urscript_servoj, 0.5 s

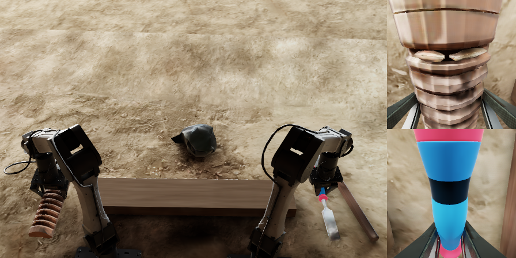R joints -38 105 74 -56 -1 -46, 271 -441 59, 5 -3 -100, 13 -99 3, 27. L joints 46 96 64 -55 0 46, 205 447 59, 2 3 -100, 1 -100 -3, 72. Camera -841 -82 1266, 76 5 -65, 6 -100 0
servoj([-0.6621, 1.8310, 1.2932, -0.9760, -0.0100, -0.7992]) # right
rq_move(184) # right
servoj([0.8115, 1.6823, 1.1171, -0.9678, -0.0047, 0.8028]) # left
rq_move(68) # left

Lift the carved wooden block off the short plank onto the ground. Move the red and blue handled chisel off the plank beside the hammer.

servoj([-0.6701, 1.8593, 1.2522, -0.9609, -0.0220, -0.8062]) # right
rq_move(255) # right
servoj([0.8215, 1.7342, 1.0399, -0.8855, 0.0013, 0.7934]) # left
rq_move(175) # left
